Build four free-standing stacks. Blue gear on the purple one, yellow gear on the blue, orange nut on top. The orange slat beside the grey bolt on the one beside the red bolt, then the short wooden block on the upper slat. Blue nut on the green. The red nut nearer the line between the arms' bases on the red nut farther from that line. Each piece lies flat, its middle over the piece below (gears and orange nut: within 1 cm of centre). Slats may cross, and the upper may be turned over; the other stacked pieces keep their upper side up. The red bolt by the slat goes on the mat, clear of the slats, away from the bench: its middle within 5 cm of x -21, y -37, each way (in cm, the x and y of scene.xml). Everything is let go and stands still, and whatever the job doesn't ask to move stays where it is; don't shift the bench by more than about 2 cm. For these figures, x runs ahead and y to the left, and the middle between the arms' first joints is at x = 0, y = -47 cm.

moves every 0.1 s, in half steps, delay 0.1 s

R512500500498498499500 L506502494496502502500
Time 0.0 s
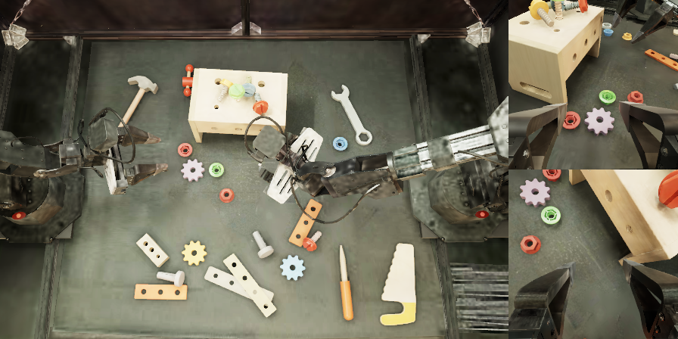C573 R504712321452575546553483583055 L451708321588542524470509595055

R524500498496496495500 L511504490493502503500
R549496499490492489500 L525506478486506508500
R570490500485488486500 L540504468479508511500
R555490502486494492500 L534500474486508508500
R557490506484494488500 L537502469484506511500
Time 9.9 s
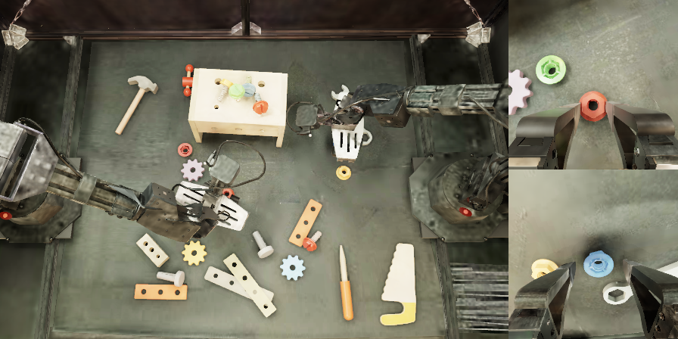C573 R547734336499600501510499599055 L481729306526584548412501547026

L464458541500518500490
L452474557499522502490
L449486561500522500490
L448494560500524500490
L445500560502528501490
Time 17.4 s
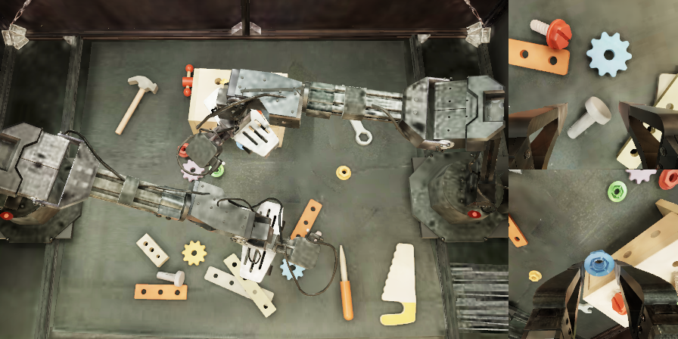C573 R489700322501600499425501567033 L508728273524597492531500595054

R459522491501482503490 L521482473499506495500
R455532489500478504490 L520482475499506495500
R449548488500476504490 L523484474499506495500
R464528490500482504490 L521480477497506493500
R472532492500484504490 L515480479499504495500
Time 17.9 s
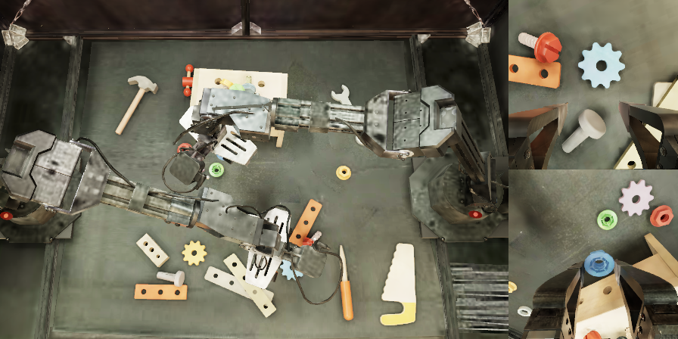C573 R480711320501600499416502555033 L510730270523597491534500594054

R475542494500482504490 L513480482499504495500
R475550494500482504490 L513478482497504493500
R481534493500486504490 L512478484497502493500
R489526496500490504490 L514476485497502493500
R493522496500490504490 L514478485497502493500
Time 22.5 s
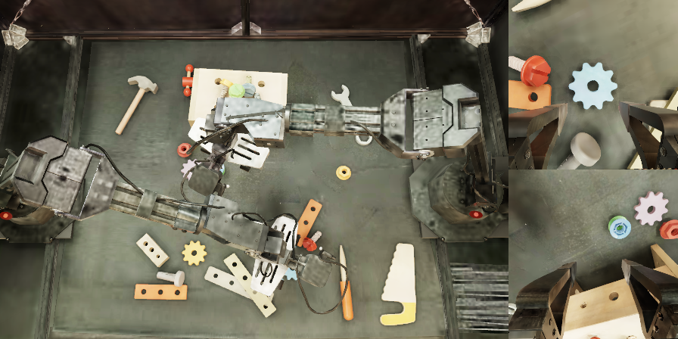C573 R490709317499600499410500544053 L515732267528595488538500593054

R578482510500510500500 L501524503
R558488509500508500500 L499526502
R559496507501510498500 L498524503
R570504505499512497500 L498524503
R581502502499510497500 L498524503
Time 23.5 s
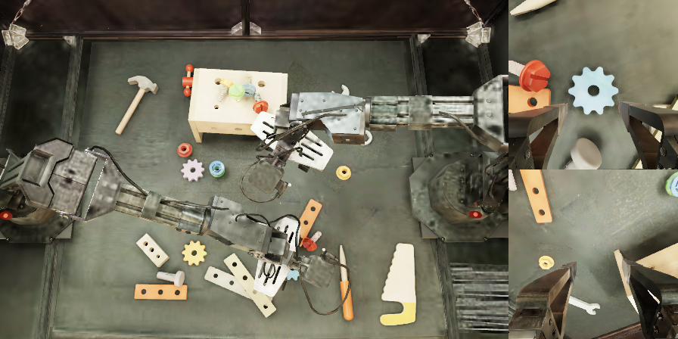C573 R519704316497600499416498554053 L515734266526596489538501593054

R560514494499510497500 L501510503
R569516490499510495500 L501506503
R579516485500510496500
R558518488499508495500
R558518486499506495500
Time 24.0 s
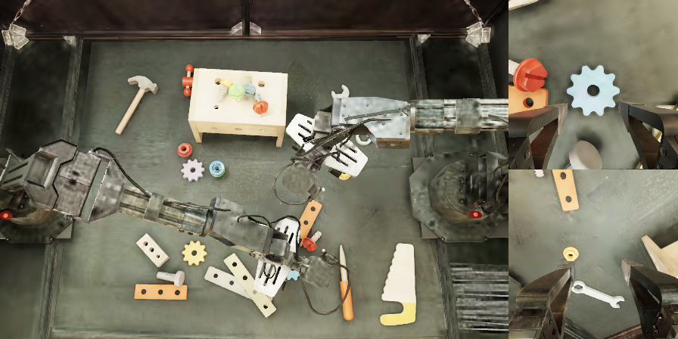C573 R532704314496600499419498558053 L515735266526596489538501593054

R566520479499508495500
R577520474500510496500
R555520479499506495500
R556526477500504493500
R564532475500506493500
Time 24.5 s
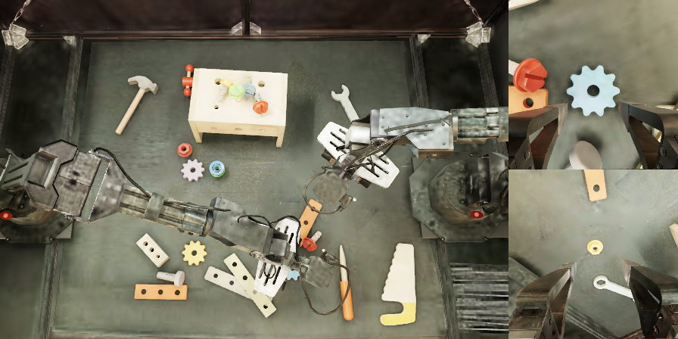C573 R545704309496600499422497562053 L515735266526596489538501593054

R568532473500506493500
R554528481500504493500
R542534485500504493500
R533538487500504493500
R528538489500504493500
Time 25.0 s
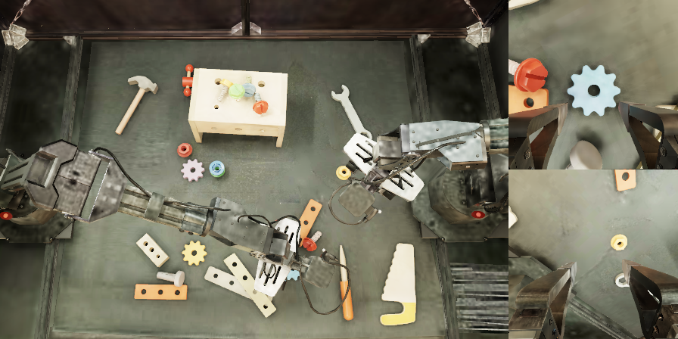C573 R556708305495600499424497565053 L515735267526596489538501593054

R524536491501504491500
R520532494501504491500
R518528494501502491500
R514530497501502491500
R510532499501502491500
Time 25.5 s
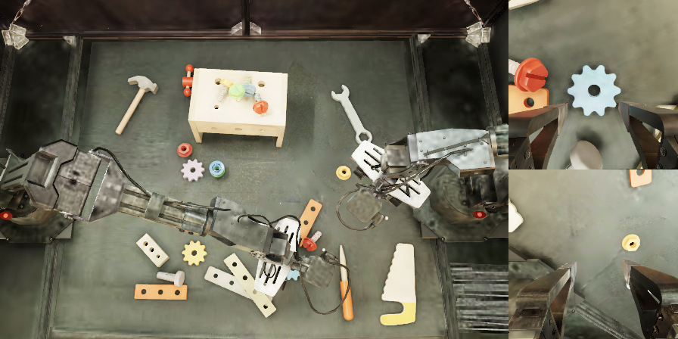C573 R559712303495600498425497566053 L515735267526596489537501593054

R510534499501502491500
R510530499501502491500
R507524500501500491500
R507522500501500491500
R506520501501500491500
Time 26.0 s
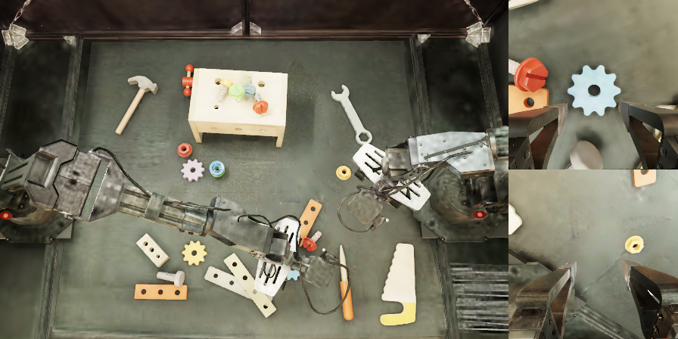C573 R559713303494600498425497566053 L515735267526596489537501593054

R506520501501500491500
R506518501501500491500
R504514500501500491500
R503508499
hold
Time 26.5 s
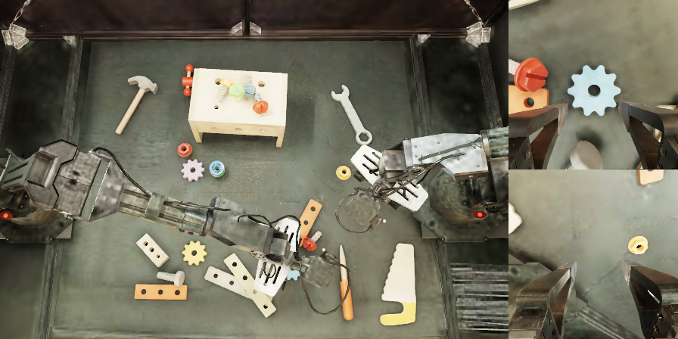C573 R560716303498600499425500566053 L515735267526596489537501593054

hold
hold
hold
L500500500500498500460
L498500499500500500460
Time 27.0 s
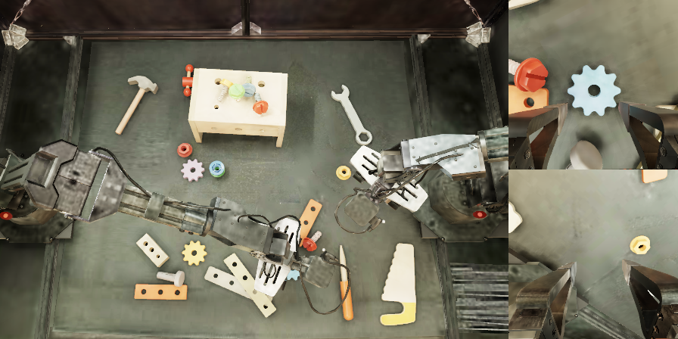C573 R560716303499600499425500566053 L515735267526596489537501593045

L498500499500500500460
L500500500501500498460
L500500500501500498460
L498490499
L496478500
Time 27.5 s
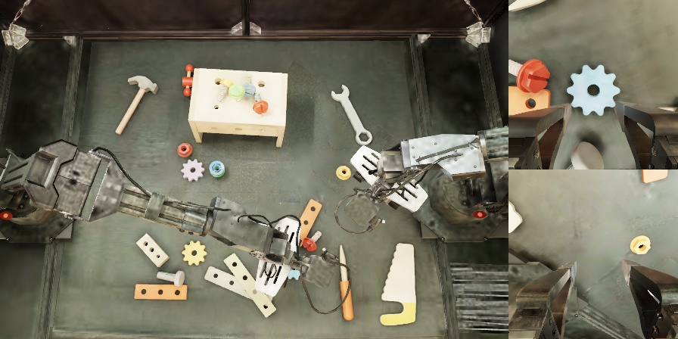C573 R561716303499600499425500566053 L516735267526596489537500593045

L485448510500492500490
L477418519500486500490
L463418534499482497490
L451436547499480497490
L444450558499476497490
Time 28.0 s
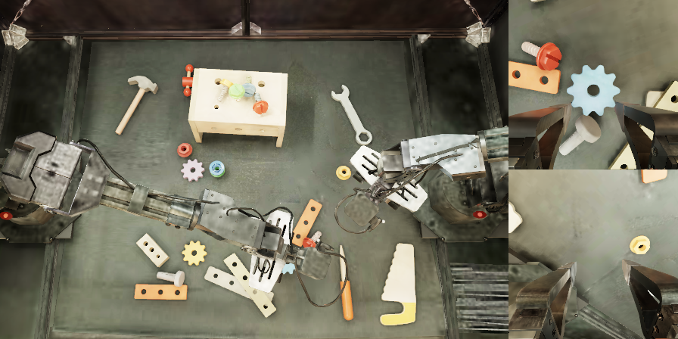C573 R560716303499600499425500566053 L509725271526596492528501596045

L463466543501484498490
L458478542501484498490
L448486548501480498490
L440484557499474497490
L457486544499482497490
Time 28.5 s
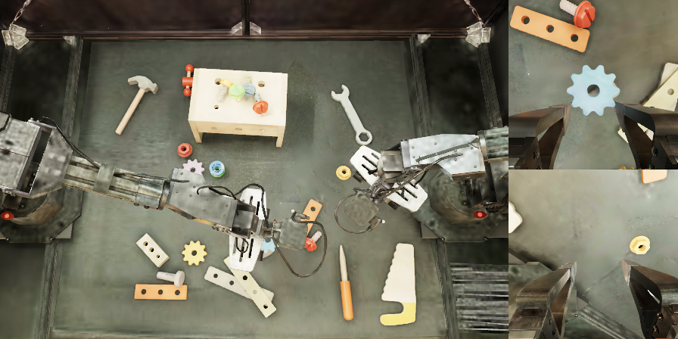C573 R560716303499600499425500566053 L499720281527596496512501599045

L454492545501482498490
L446496547500478500490
L440496557501474498490
L454498545500482500490
L454498545500482500490
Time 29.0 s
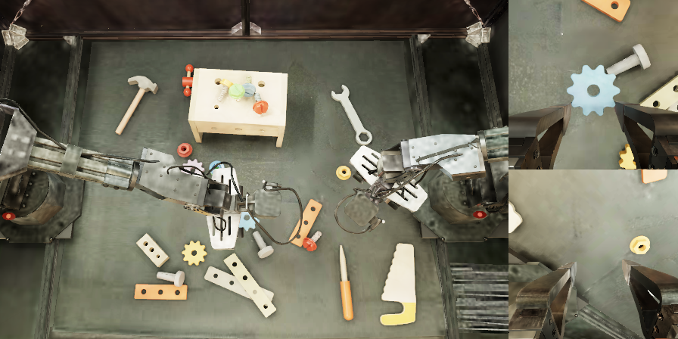C573 R560716303499600499425500566053 L488719291529596500496501600045

L445502549502478501490
L436502560502472501490
L453502544500480500490
L453504544500482500490
L445506549500480500490
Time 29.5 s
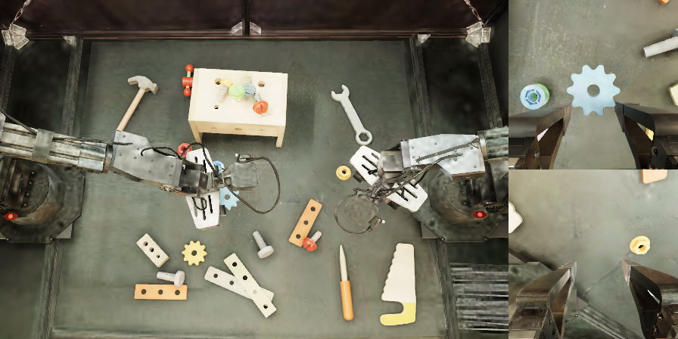C573 R560716303499600499425500566053 L478719300528596505480501598045

L435508557502476501490
L453510544502482501490
L452516541502484501490
L445524544501484503490
L442526549501482503490
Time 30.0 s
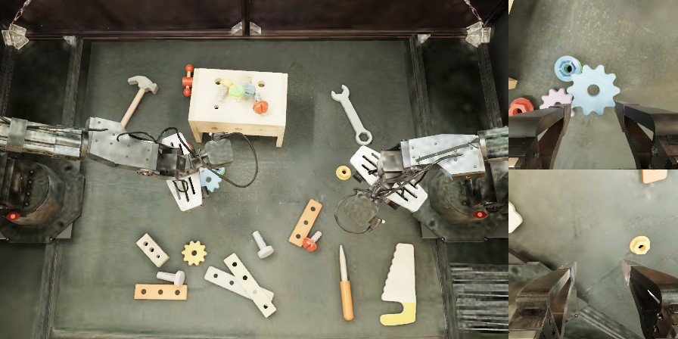C573 R560716303499600499425500566053 L466721311528596510465501594045

L454522542501486503490
L466530526501490503490
L474536517501492503490
L478538513501494503490
L481536512500494504490
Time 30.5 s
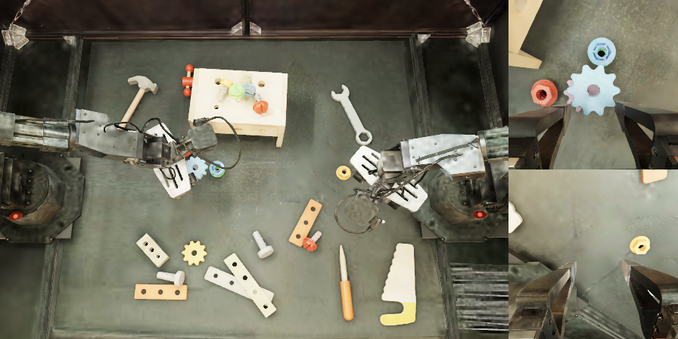C573 R560716303499600499425500566053 L461724316528595512458501591045

L482536510500494504490
L483532509500496504490
L484532507
L488532504
L487534502
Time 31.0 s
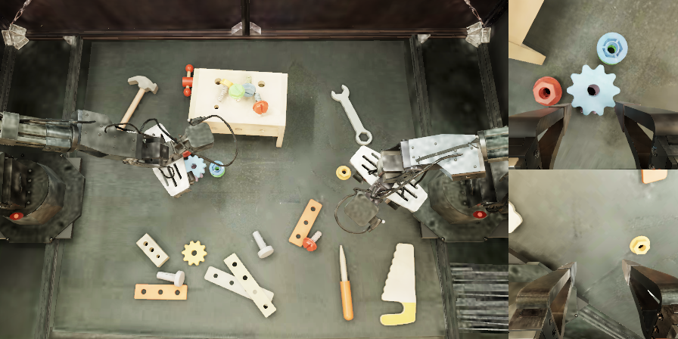C573 R560716303499600499425500566053 L460728318528595512456501590045

L488532500
L488524500
L488520500
L487518499499500506490
L488516500
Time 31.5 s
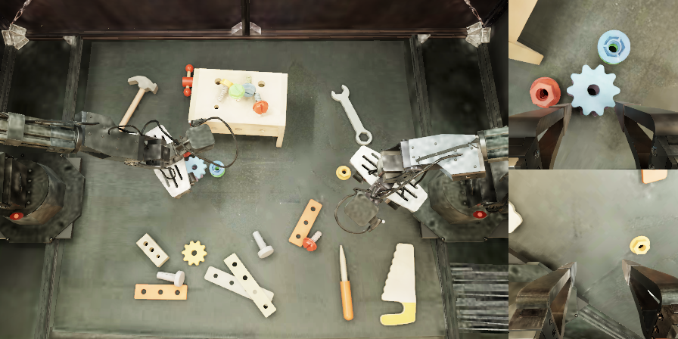C573 R560716303499600499425500566053 L460730318528595512456502590045

L488516500
L487516502
L488514500
L495506501
hold
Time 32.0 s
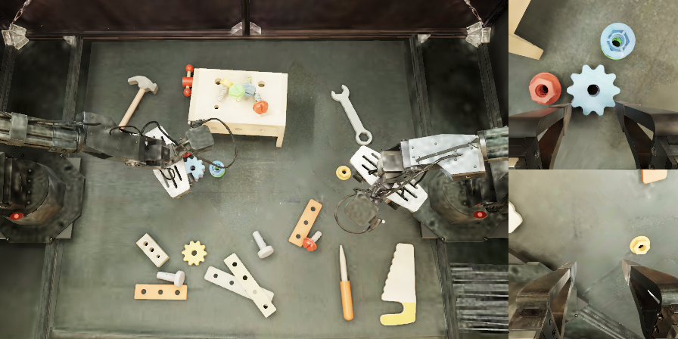C573 R560716303499600499425500566053 L459731318526596512456501590045

hold
hold
hold
R491500492 L500500500500500500514
R480500486499500502500 L500500500500500500511
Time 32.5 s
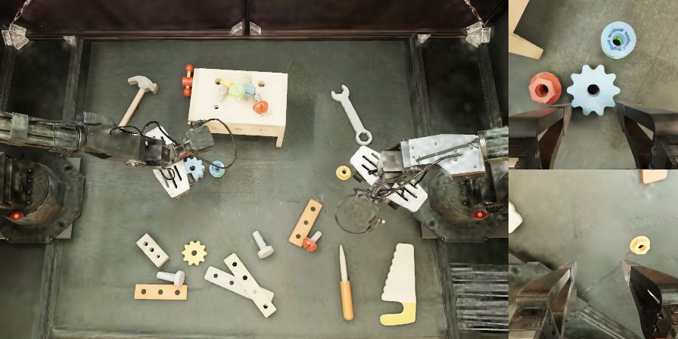C573 R560716302499600499425500566053 L459731318526596512456501590045

R460498469497500505500 L500500500500500500509
R442498456496498507500
R447498456494498506500
R443496454494498506500 L493498496
R439496454493500508500 L485494493
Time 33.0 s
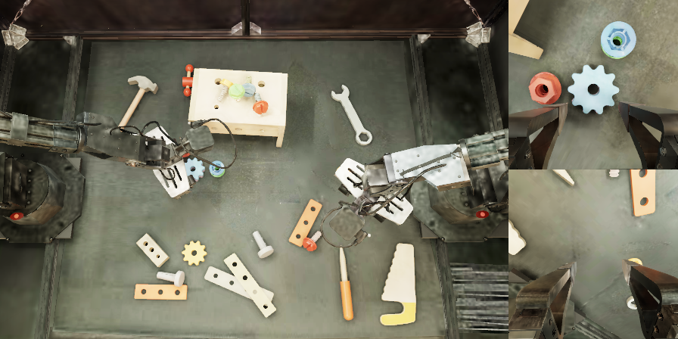C573 R549716293496600496424500565053 L458732318525596512456501590054

R448498459494500506500 L488492493
R446500458493498508500 L494480494
R440504452493498508500 L500472496
R453502462494500506500 L503476495
R453506462494500506500 L507474488501508498500
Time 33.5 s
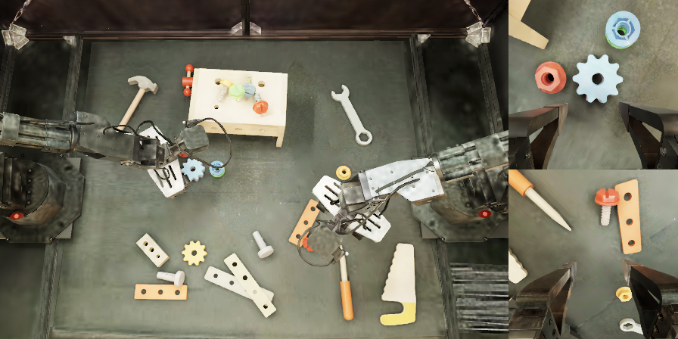C573 R538718284493599491423500564053 L455730317524596512455500590054

R446510458493500508500 L511470478500518500500
R451518461493500508500 L515470463499530502500
R462524470494500506500 L519472453497538501500
R471526478495500504500 L520478447496542502500
R474524482495500504500 L520482447498542503500
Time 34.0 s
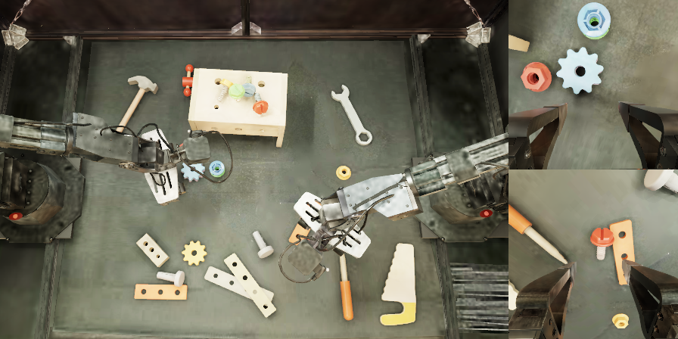C573 R531723278491599488423501563053 L456727311521598506477499597054

R481514489 L521484450498542503500
R488508493 L518490450499544506500
R493504496 L516492454499544506500
R493504496 L516492454499544506500
R494502499 L515492455500542507500
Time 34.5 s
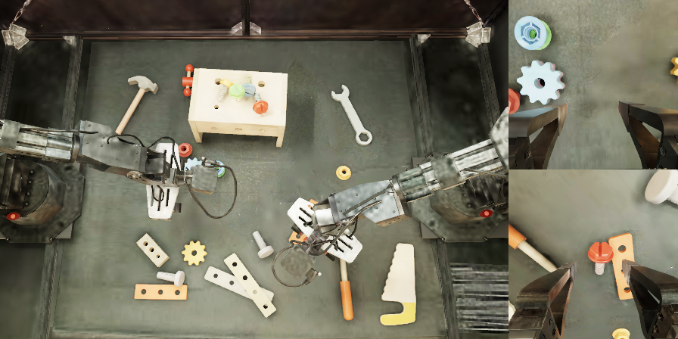C573 R529726276491599487423501564053 L457726302515599498511500599054

R497502498 L516492454501542505500
L514492453501544505500
L514492453501544505500
L516492454501544505500
L514492453503544507500
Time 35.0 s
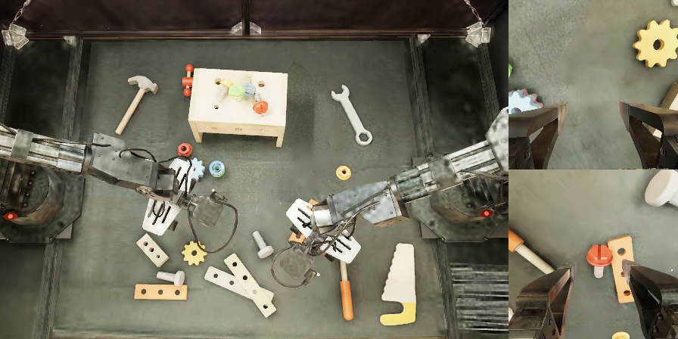C573 R529727276490599487423501563053 L458726294507600496543501590054

L516494451504544505500
L515494448504544505500
L517494449505540503500
L514494453503536502500
L513494459504530500500
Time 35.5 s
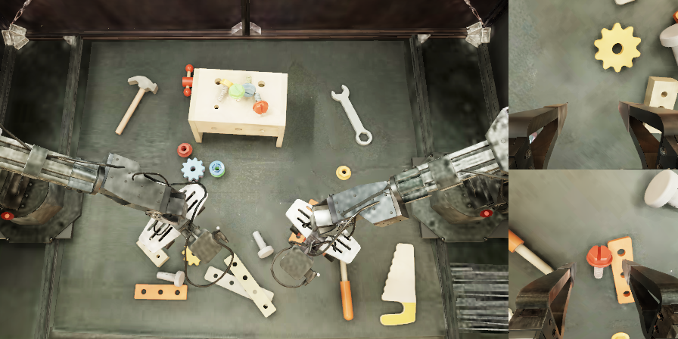C573 R528727276490599487422501563053 L459727284500600498571501571054

L512496468503522499500
L512498472501518498500
L513496475501514498500
L513496475501514498500
L512494477501512498500
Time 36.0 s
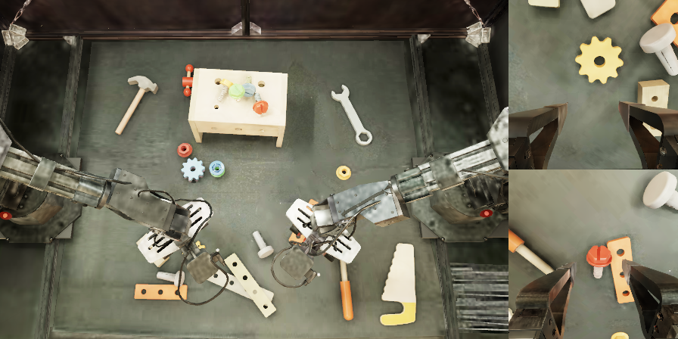C573 R528727276489599487422500563053 L460728281498600500578501563054

L510498480499510497500
L509502485499510497500
L508500486499508497500
L507496488
L509492489
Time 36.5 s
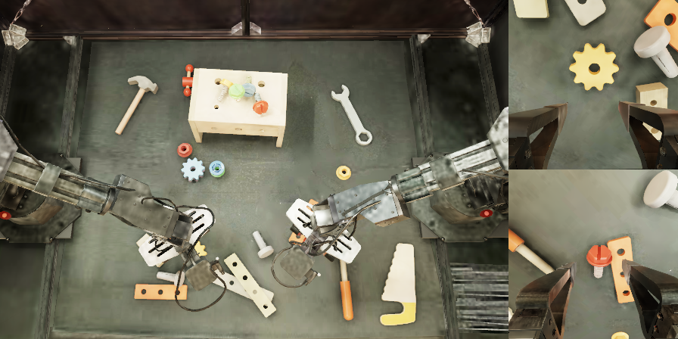C573 R528727276490599487422500563053 L460729280498600501581501558054

L509492489
L509492489
L506492490
L506494494
L504496498
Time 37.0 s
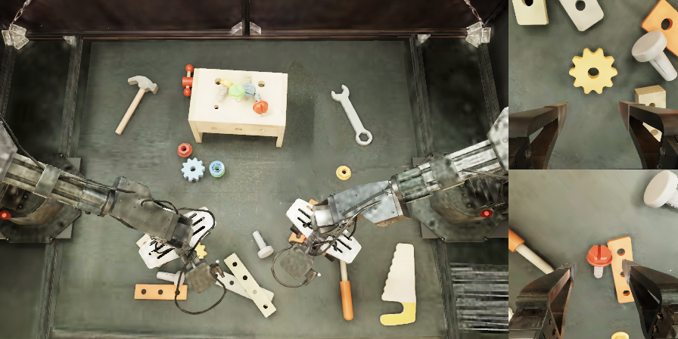C573 R528727276490599487422500563053 L461728278499600501582501558054

hold
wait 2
R500506500 L498508499
R502512501 L498518499
R505520503 L495528501
R508524502 L490536505
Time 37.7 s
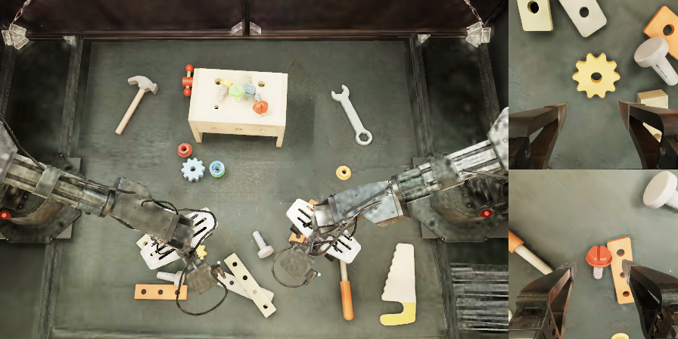C573 R528728276488598486422500563053 L463730278501600500582499558054

R506520501 L486530503
R505520503 L486526503
R505522503 L488526504
R505522503 L490524501
R505522503 L493518496
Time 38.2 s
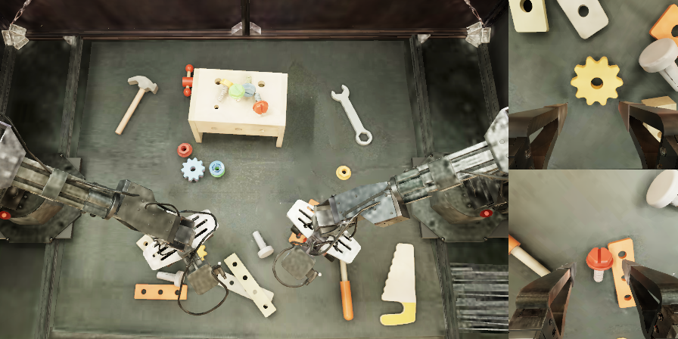C573 R528730276488598486422499563053 L462734278501600500582499557054

R503518502 L497514493
R503516502 L501510491
R502512501 L504506493
R500510500 L503504495
R499508502 L501504498
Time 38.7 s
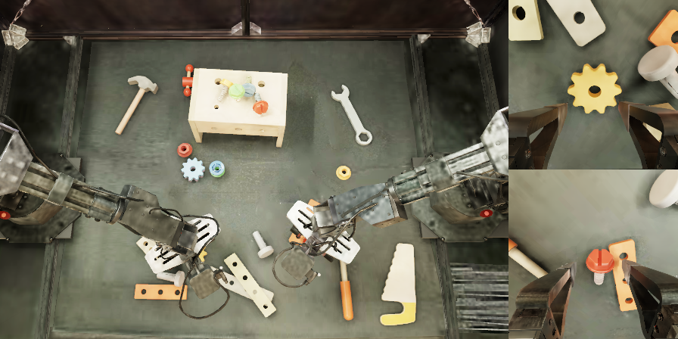C573 R529731276488598486422500563053 L463734276500600500582500557054

R500510500 L498504499
R500508500 L496504500
R500508500 L496504500
R497504501 L497504501
L497504501
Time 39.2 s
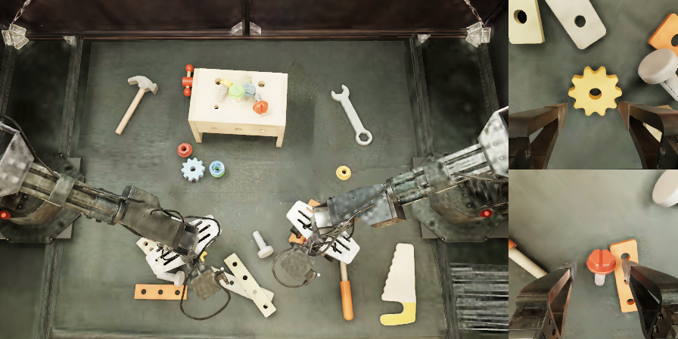C573 R529732276490599487422501563053 L463735276500600500582500557054

L497504501
R496498500 L497504501
hold
hold
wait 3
R499500502501500503460 L499500502500500500460
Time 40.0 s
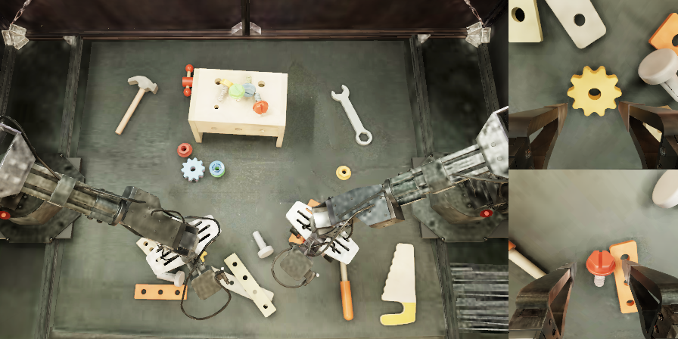C573 R529732276490599486422500563047 L463735276499600500582500557049

R499500502501500503460 L498500499500500500460
R500490500500500500460 L500490500500500500460
R504480500500500500468 L499478502500500500460
R498466499500500500468 L499456518500508500460
R490452497500500504468 L503434534501516498490
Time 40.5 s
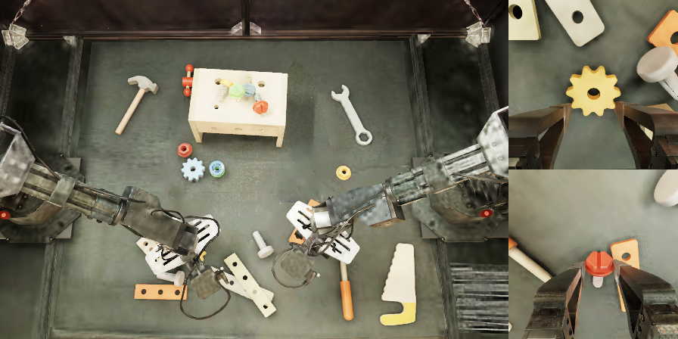C573 R529730276491599487422501563032 L462733276497600501583502556044

R480452490 L507440558499522497490
R472458485 L507456577499526497490
R471464482 L504468582499524497490
R467470480 L499480583499526497490
R467474478 L495488586500528500490
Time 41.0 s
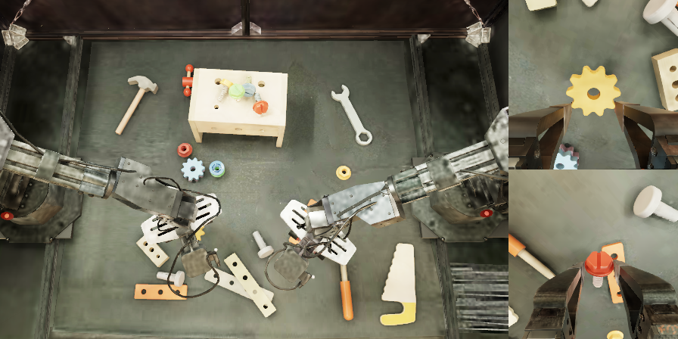C573 R524722274489598486422500563032 L463725291499600501593501537044

R470480480 L494494576500524500490
R473484479 L496494577500524500490
R473488479 L494496580500528500490
R475490480 L494494576500526500490
R482492484 L491496576500522500490
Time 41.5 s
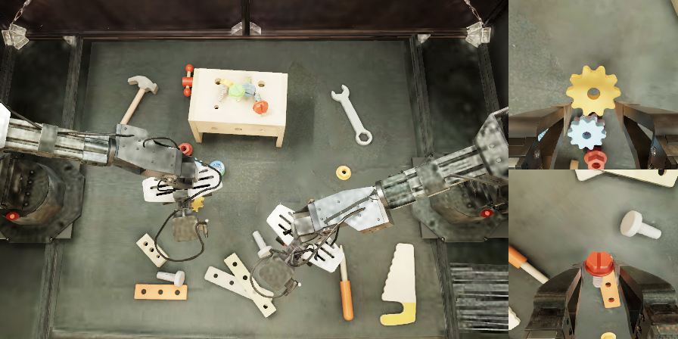C573 R518719271489598487422500563032 L463725307498600501599501516044

R484494488 L491500569500520500490
R487494490 L494500564500516500490
R490494489 L492500551500512500490
R493496491 L494506541500510500490
R495496492 L495510532500508500490
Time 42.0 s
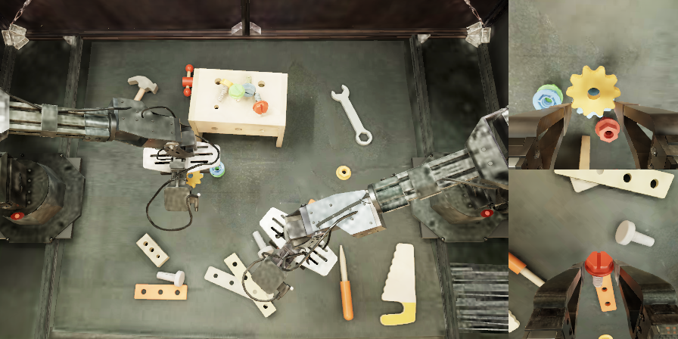C573 R515719270489598487422500563032 L462725319499600502600501502044

R493496491 L496514526499506502490
R496496491 L496514523
R498498492 L493512519499504502490
R495496492 L496514514
R495496492 L495518509
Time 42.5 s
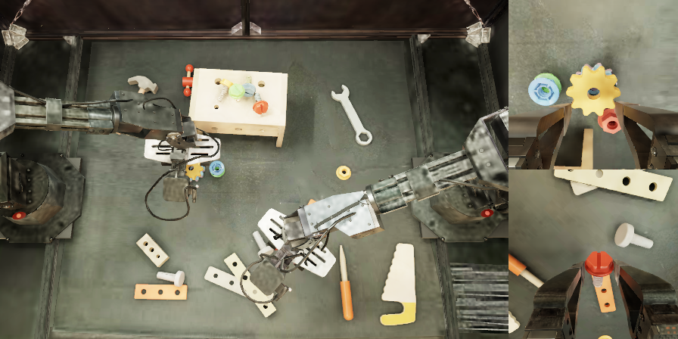C573 R514718269489598487422500563032 L463727323500600502600500498044

R495496492 L493520503
R497496493 L492516502
R500496493 L492510502
R500496493 L491506504
R500498493 L489506503
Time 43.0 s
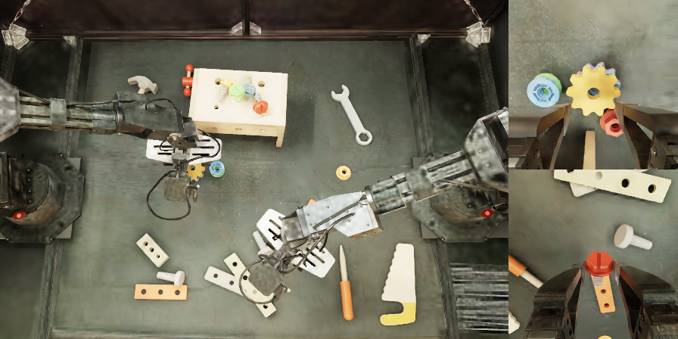C573 R514718269489598487422500563032 L463728323500600502600500498044

R498496496 L489506503
L491506504
L493504503
L496502502
hold
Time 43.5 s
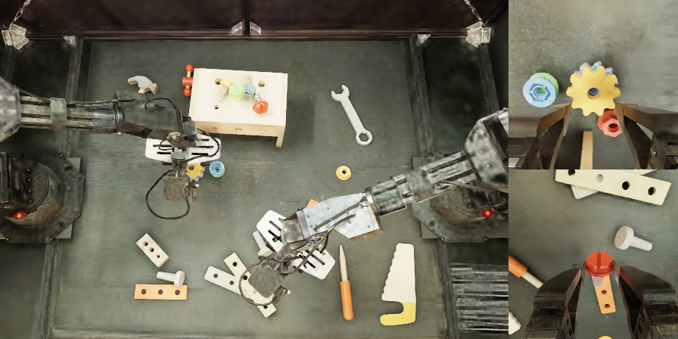C573 R514718268489598487422500563032 L462729324499600501600501498044

hold
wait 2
R490500494 L500500500500500500514
R478500489 L500500500500500500511
R456500476 L500500500500500500510
R441502467
